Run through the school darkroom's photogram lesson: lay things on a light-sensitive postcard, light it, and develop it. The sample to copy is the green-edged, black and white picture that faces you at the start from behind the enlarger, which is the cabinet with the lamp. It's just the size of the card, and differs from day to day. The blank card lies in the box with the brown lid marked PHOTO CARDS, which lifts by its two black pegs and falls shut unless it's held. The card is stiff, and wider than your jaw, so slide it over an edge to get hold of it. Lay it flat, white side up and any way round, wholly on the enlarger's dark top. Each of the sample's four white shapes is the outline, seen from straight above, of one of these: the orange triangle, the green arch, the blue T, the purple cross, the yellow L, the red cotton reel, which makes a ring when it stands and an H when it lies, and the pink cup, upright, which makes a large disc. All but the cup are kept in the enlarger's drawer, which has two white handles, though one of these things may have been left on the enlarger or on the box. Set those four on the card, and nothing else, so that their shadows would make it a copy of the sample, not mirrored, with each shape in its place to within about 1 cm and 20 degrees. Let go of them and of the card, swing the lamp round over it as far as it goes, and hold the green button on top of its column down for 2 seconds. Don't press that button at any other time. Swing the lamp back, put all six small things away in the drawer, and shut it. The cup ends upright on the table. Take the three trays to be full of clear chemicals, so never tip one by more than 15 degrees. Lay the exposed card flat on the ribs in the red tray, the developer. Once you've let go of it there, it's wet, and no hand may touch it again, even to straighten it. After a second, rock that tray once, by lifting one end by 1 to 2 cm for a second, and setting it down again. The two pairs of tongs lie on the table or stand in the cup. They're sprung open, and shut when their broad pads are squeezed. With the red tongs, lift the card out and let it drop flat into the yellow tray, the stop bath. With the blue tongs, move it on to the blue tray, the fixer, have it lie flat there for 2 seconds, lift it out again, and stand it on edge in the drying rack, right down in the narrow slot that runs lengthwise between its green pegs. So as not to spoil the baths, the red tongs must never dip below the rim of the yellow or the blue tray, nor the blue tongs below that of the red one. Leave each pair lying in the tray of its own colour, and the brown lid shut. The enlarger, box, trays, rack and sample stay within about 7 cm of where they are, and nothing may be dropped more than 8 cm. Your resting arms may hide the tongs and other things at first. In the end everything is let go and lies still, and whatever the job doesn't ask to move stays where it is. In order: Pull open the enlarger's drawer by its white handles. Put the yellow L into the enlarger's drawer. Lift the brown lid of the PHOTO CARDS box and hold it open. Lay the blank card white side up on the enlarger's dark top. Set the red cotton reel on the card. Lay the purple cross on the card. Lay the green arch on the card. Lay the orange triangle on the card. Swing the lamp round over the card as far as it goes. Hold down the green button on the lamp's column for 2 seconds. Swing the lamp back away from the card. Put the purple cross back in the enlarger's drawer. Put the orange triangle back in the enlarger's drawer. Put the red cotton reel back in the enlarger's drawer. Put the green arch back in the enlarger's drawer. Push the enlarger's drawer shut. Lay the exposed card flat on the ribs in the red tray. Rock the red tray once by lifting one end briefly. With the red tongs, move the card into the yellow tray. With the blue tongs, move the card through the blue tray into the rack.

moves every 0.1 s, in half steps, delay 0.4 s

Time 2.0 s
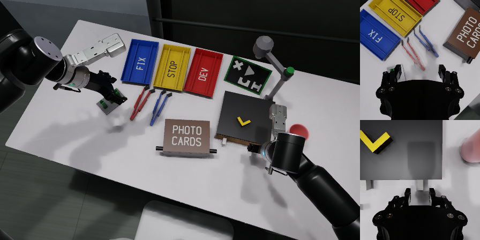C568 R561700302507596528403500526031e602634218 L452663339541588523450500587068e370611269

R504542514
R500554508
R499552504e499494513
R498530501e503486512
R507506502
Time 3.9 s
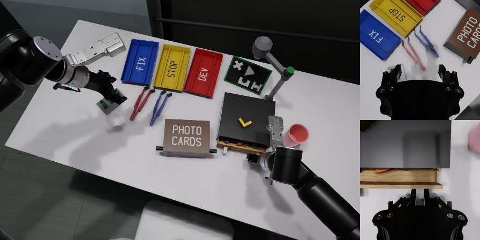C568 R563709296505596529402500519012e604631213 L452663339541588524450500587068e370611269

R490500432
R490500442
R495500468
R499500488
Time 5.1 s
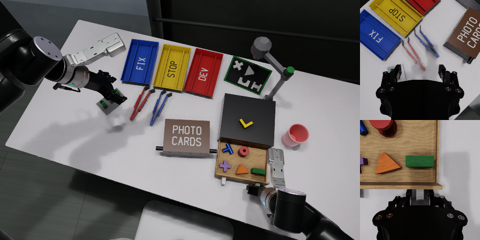C568 R559709273505596529402500518027e608622198 L452663339541588524450500587068e370611269

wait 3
R501476504494500502500
R502450506488500503500
R507440519492500500500
R507446519494500500500
R504468514
R501486512
R501496504
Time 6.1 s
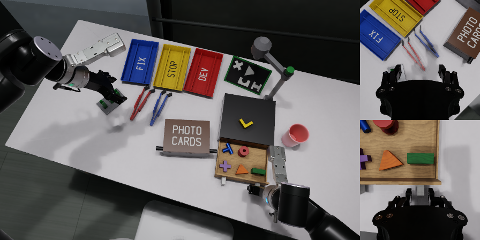C568 R559704272503597522402499518028e609621199 L452663339541588524450500587068e370611269

hold
hold
hold
R500498506499486496500
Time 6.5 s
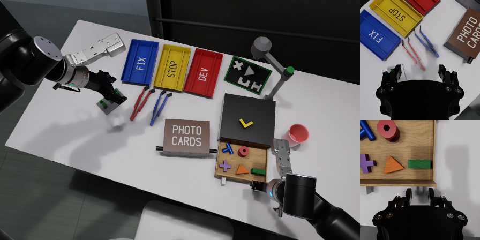C568 R560699273503598520402500518028e609620201 L452663339541588524450500587068e370611269

R499498511498470494500
R497496518500454492500
R495496518499446490500
R493498519499442488500
R493498521499440488500e500492529
R493498521497440488500e506448546
R498494521496440486500
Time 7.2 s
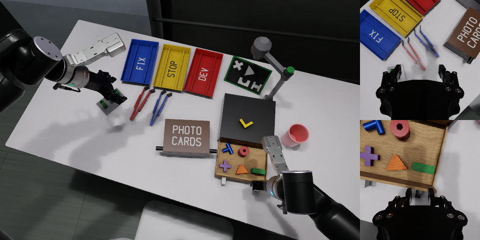C568 R560698276503598520400505492028e609620203 L452663339541588524450500587068e370611269

R504486528500438485500
R504484530502438485500
R501488527500436485500e490432546
R497492528498434486500e485424552
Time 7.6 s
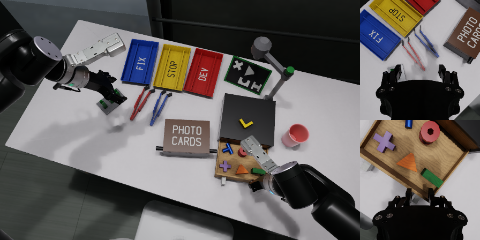C568 R558700278502598519414511451028e609616210 L452663339541588524450500587068e370611269

R503488532500436484500
R501488533500438485500
R496492532498440486500
R498492532498440486500
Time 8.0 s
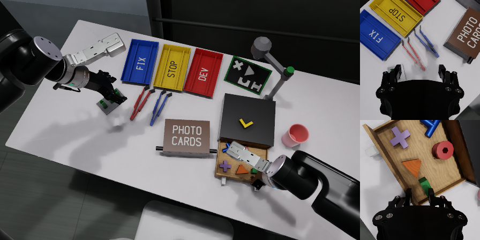C568 R557698283502598520445517419028e608603219 L452663339541588524450500587068e370611269

R496492532499438488500
R499494534499440488500
R499494534499440488500e485494523
R497494534499438488500e491504519
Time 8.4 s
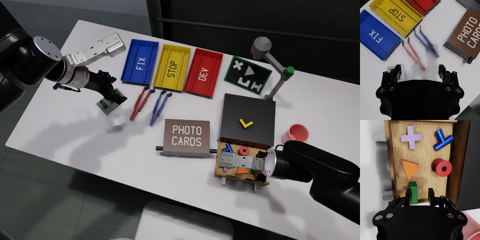C568 R556697289502598520488520403028e604591227 L452663339541588524450500587068e370611269

R493496533497440490500
R493498533497440490500
R495496536499440488500
R495496536499440488500e489510522
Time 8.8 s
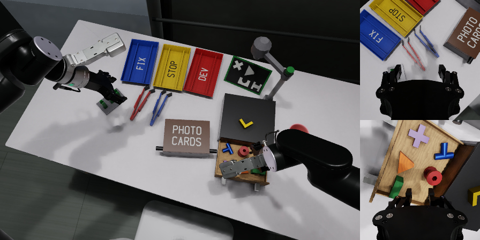C568 R556696295501598520533518407028e600586233 L452663339541588524450500587068e370611269

R494494539499438490500e493516519
R491498536498440494500
R490498538500440494500
R490496540502440491500
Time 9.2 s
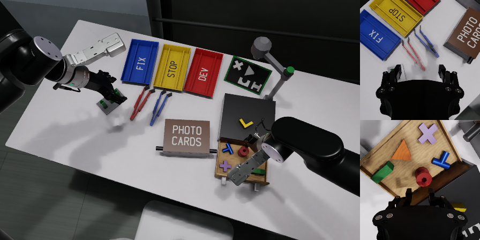C568 R554695302500598519571513431028e597585238 L452663339541588524450500587068e370611269

R492496539500440492500
R492494539500440494500e482514526
R491494542500440494500e485520523
R488498541500440494500
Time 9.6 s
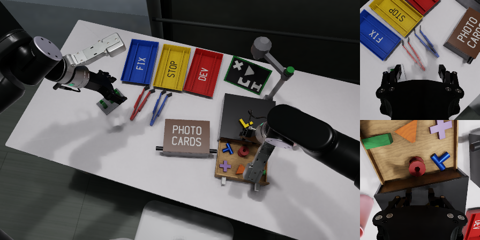C568 R553694310497598518595508470028e594587243 L452663339541588524450500587068e370611269

R488498539501442496500
R489498536501446496500
R493498527499462496500
R492500517499474498500
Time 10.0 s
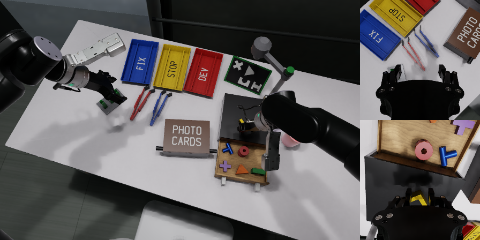C568 R552692318495598517599503514028e590588248 L452663339541588524450500587068e370611269

R496500507500486500500
Re491490505
Re493490504
hold
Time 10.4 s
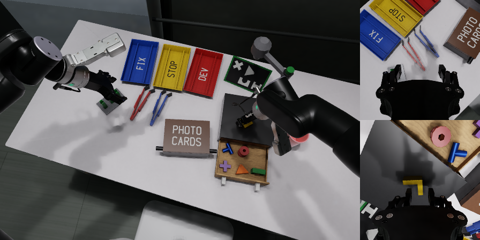C568 R550692325492598516588500547028e586590252 L452663339541588524450500587068e370611269

hold
hold
hold
R500514500
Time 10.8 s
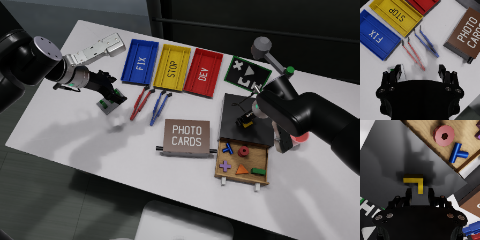C568 R550692326491598515587500550028e585589253 L452663339541588524450500587068e370611269

R498528501499502498500
R499536498
R499534496
R501522498
R502510499
R502502501500500500472
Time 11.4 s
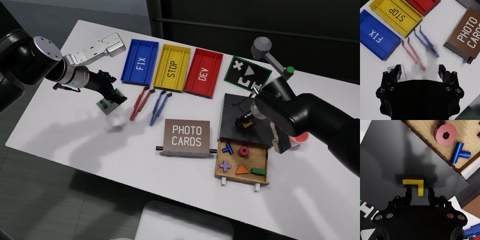C568 R550695326491598516587500549028e584590254 L452663339541588524450500587068e370611269

R502502499500500500472
R501502498500500500483
R502502499500500500493
R502502499500500500493
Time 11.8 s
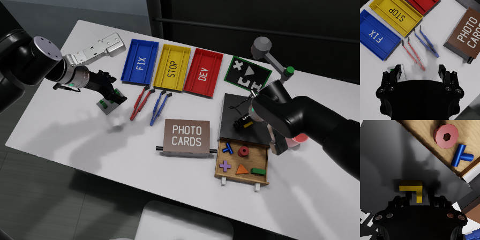C568 R549698326492598515587500549023e584592255 L452663339541588524450500587068e370611269

R501502498500500500493
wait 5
R501474498
R502446499
R505412496
R505398488
R512392468
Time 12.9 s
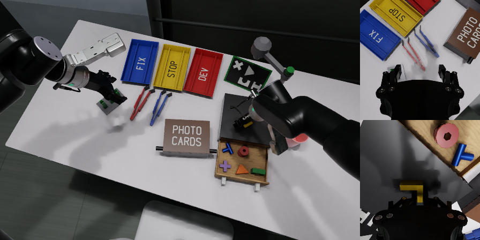C568 R550698325491599515587500549009e584591254 L452663339541588524450500587068e370611269

R518392453e525424433
R530450434e534450428
R538508421
R531568423
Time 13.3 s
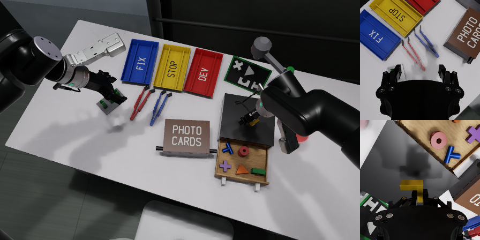C568 R551682322492599514587500549009e587583249 L452663339541588524450500587068e370611269

R521594442
R514608455
R512610461e523568500
R509586471e520564499
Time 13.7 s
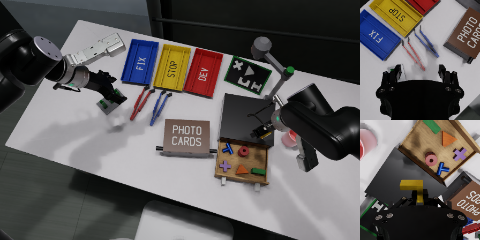C568 R556677309492598516587499549009e594577237 L452663339541588524450500587068e370611269

R502564477
R500530492
R502510499
R503500503
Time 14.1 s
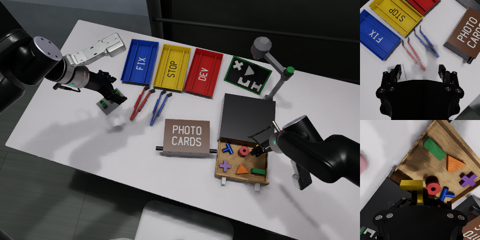C568 R560697301492598516587499550009e599586235 L452663339541588524450500587068e370611269

R501498504
R501498504
R501498504
R501498504
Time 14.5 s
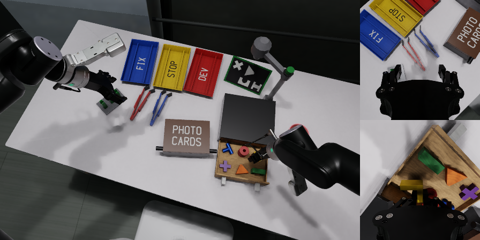C568 R560702299491599515587500549009e600591235 L452663339541588524450500587068e370611269

R501498504
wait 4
R501518502
R500536500
R499546496
R500546494e502538508
R501528496e504528501
R498512494
R501502498500500500514
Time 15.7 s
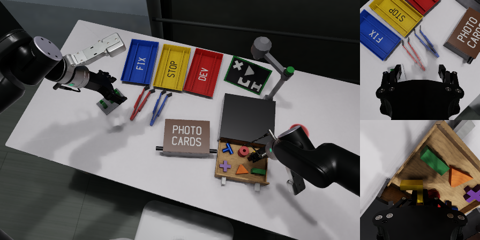C568 R560706300491598516587500549009e600593237 L452663339541588524450500587068e370611269

R502502499500498500510
R501502498500500500507
hold
hold
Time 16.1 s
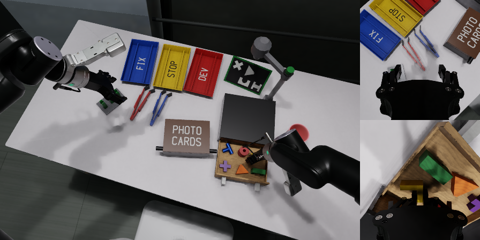C568 R560711299491598515587500550009e600596237 L452663339541588524450500587068e370611269

hold
hold
hold
hold
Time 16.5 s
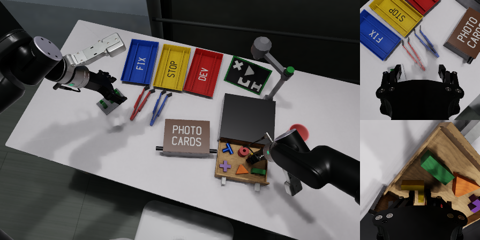C568 R560711299492598516587500550017e600597237 L452663339541588524450500587068e370611269

hold
R498470501 L502506493504512501500
R498442501 L505514488509526502500
R488442508495520505511 L506526478516540504500
R477458508490538509511 L507532473520548505500
R471476508486548510508 L509536466520552505500
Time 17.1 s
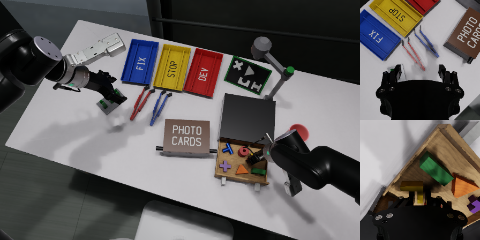C568 R560710298491598515587500550017e600596237 L452663339541588524452499588068e370611268

R467486507485552512500 L510536468520552505500
R467492507485552512500 L508536469520552505500
R467492507485552512500 L507538467520552505500
R467492507485552512500 L507540467520552505500
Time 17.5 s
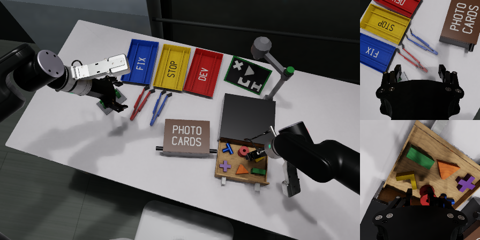C568 R557701298489599511595507531026e600594236 L454668335546586522481486597068e367611265

R469492508485552512500 L509540466520552505500
R469492507484554511500e496512507 L507540467521554507500
R469492507482554511500e499516504 L507538467521554507500
R464494504483552515500 L508538469520552505500
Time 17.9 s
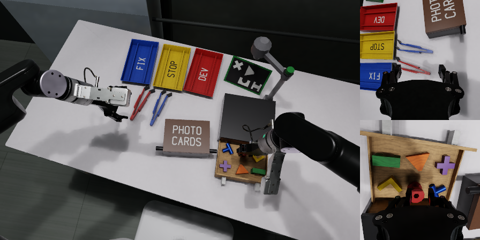C568 R549699299482598505598519491027e598594239 L457674330551584518519469593068e366612261

R466494505485554514500 L509538473520552505500
R466492503483554513500 L509540471520552505500
R466492503483552513500 L509538471520552505500
R466492503485552512500 L509538471520552505500
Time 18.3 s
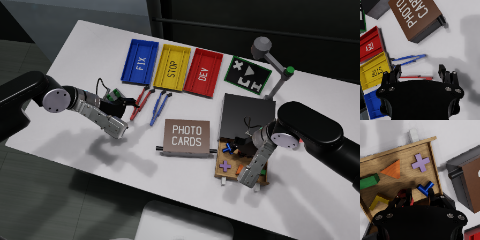C568 R542697299474596501584523451027e598595240 L459680324553584511555456571068e365612260

R465494501483554515500 L509538473520552505500
R465492501483554515500 L509536473518548505500
R466492503485554514500 L507534473518546505500
R466492503485550512500 L505524480513534503500e506516507
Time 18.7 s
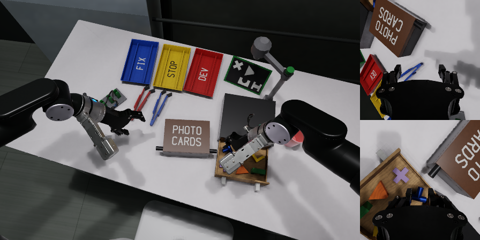C568 R535696300465594502555522419027e598597240 L462687318553584504578449537068e366613262

R469494502487546512500e509528489 L503516487507520502500e503514503
R476496502492532508500e508526490 L503508495502508501500
R481498499494522508500 L501504498
R490498503497510503500
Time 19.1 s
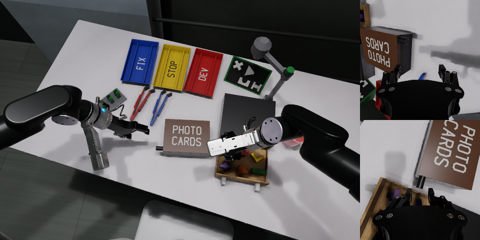C568 R528694301457590506516515402027e599600239 L464693313551586498586449501068e368614265

hold
hold
hold
hold
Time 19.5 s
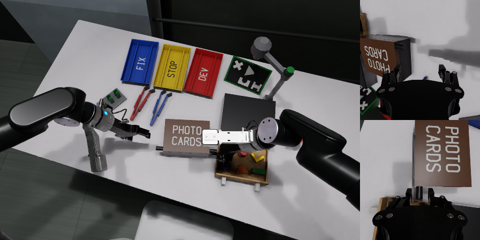C568 R524693301454588510494509401027e600603237 L464695312550587496586450494068e368616265

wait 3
R502516499
R502534499
R501542498
R501542496
R499526498
R499512496
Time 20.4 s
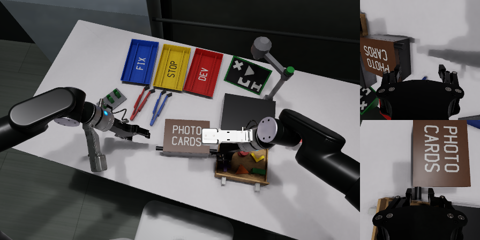C568 R524695302454588511494509401027e600604238 L464695312550587496586450494068e368616265

R499502498501500502495
R499502498501500502495
R502502499500500500495
R502502499500500500495
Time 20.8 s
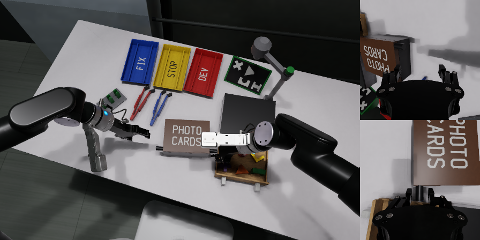C568 R524701301454588510494508401027e599607239 L464695312550587496586450494068e368616265

R502502499500500500495
R502502499500500500495
R500502500500500500495
R500502500500500500495
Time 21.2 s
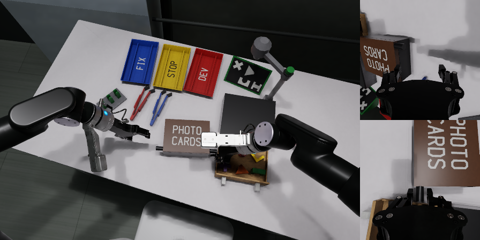C568 R524701301454588510494508401022e599607239 L464695312550587496586450494068e368616265

R499502498500500500495
R499500498500500500495
R500500500500500500495
R500500500500500500495
